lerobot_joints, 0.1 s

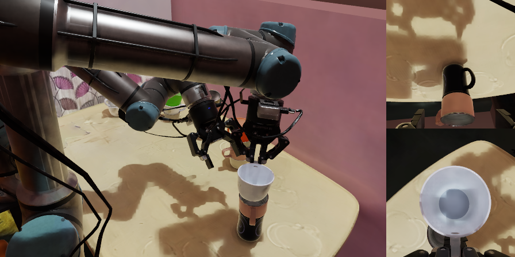R joints 71 -87 102 -94 -101 -59, 456 -322 211, -23 -13 -96, -66 75 6, 12. L joints 44 -69 110 -164 -121 41, 454 -229 171, -4 -71 -71, 99 -10 5, 88. Camera 0 -677 655, 52 68 -52, 79 -61 0
{"right_j1.pos": 71.1, "right_j2.pos": -86.6, "right_j3.pos": 101.5, "right_j4.pos": -94.4, "right_j5.pos": -101.5, "right_j6.pos": -59.4, "right_grip.pos": 14, "left_j1.pos": 44.0, "left_j2.pos": -69.2, "left_j3.pos": 109.6, "left_j4.pos": -164.4, "left_j5.pos": -121.4, "left_j6.pos": 41.5, "left_grip.pos": 100}

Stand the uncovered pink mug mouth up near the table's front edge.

{"right_j1.pos": 64.3, "right_j2.pos": -96.2, "right_j3.pos": 104.2, "right_j4.pos": -89.1, "right_j5.pos": -102.7, "right_j6.pos": -66.3, "right_grip.pos": 0, "left_j1.pos": 39.3, "left_j2.pos": -62.7, "left_j3.pos": 103.1, "left_j4.pos": -166.4, "left_j5.pos": -119.3, "left_j6.pos": 36.5, "left_grip.pos": 100}
